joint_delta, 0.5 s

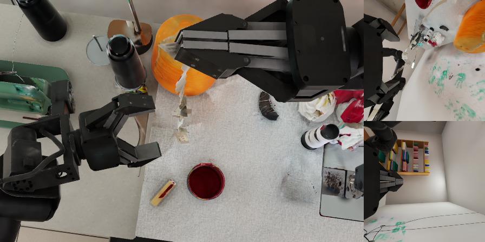R joints -60 -29 21 -119 -89 45 28, 336 44 660, -17 96 20, 99 17 0, 3. L joints 16 29 8 -139 172 21 55, 319 82 366, 36 -93 -9, 47 10 88, 103. Camera 211 39 970, 20 3 -98, 13 -99 0

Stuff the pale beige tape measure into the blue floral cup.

R500500500500500500500497 L484438457508481487496499
